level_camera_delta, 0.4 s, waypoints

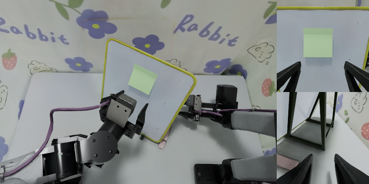R 149 643 194, -93 32 21, 18 -10 98, 37. L -19 448 155, 49 25 84, 87 -1 -50, 75. Camera 710, -1 93 38, 100 1 0

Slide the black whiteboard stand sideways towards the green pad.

R500500500500500500499 L493560448475495514492
